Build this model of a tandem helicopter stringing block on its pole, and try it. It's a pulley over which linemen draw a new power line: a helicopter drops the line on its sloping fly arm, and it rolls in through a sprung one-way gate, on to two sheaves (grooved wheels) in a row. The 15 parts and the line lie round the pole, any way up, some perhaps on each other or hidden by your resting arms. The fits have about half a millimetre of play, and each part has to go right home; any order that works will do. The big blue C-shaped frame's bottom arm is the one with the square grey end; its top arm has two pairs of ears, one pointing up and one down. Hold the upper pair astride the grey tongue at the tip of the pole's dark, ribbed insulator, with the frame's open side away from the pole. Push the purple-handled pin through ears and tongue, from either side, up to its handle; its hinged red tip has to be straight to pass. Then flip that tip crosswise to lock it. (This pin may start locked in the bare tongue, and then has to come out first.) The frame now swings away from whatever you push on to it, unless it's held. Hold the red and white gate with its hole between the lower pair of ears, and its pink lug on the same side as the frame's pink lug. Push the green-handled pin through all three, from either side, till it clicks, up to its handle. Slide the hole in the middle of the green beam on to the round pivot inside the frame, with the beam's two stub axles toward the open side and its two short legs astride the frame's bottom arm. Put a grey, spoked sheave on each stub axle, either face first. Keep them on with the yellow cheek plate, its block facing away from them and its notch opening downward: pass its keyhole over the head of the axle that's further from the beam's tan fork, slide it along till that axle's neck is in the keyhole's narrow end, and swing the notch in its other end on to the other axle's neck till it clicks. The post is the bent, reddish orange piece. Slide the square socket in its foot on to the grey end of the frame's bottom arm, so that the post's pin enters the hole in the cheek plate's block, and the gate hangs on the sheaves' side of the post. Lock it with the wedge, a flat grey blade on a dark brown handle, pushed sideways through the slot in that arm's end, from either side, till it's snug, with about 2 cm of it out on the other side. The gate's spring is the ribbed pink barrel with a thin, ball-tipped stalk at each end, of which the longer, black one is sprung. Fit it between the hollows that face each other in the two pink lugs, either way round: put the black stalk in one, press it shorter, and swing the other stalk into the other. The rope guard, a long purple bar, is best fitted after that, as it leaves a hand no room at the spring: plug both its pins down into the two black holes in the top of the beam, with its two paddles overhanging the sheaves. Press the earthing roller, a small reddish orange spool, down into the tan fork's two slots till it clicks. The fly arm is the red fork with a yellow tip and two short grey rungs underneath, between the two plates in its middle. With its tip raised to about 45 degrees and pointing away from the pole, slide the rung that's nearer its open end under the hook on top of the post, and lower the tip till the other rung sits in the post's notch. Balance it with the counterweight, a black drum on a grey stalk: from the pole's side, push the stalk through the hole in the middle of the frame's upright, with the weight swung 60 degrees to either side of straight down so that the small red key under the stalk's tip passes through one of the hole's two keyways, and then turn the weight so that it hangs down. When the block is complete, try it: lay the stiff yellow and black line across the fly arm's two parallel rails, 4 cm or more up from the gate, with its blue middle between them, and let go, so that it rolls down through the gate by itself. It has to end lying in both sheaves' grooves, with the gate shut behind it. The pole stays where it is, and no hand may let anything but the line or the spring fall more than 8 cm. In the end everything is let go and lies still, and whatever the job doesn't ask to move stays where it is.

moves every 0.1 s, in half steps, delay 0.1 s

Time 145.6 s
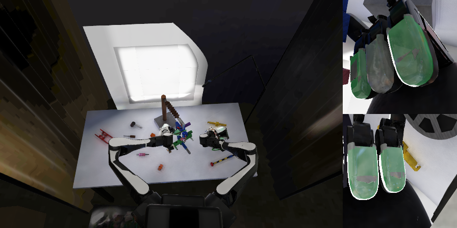C556 R588815404499600500447500415078 L512792412579543545438553558020

hold
hold
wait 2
R500500500500500500492
R500500500500500500492
